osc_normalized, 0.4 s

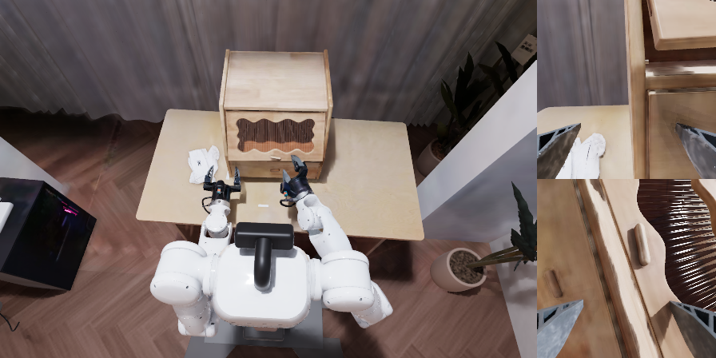R 475 -75 183, 90 37 -21, 33 -30 90, 80. L 480 188 121, 100 1 -5, 0 -100 -4, 86. Camera -141 -21 1224, 47 2 -88, 5 -100 0

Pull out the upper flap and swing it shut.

[0.146, -0.025, -0.072, 0.231, 0.194, -0.101, -0.85, 0.000, 0.000, 0.000, 0.000, 0.000, 0.000, -1.00]
